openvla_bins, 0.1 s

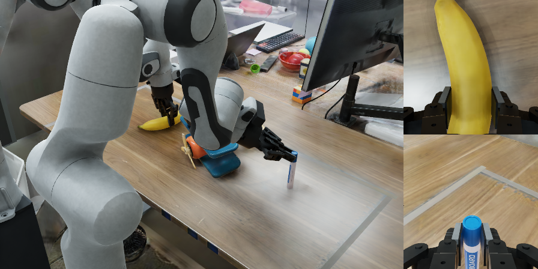R 238 54 1189, 87 44 23, -5 54 -84, 16. L -120 -55 1522, 10 79 60, 62 42 -66, 33. Camera 800, 0 -84 -54

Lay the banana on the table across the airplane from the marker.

128 128 128 128 127 129 168 128 127 128 128 128 128 187
